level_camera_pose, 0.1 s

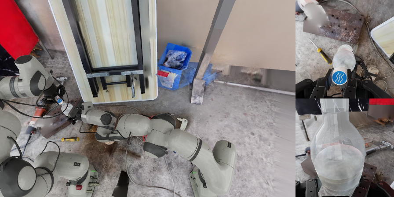R -533 1052 524, -83 42 35, 39 0 92, 64. L -535 892 522, -1 100 1, 62 0 78, 31. Camera 1240, -1 86 51, 100 1 0
R367763381417542535539500592064 L366723381499600501562500578031

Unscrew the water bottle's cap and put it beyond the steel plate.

R366763381417543535538500592023 L361725388500600500564500577000
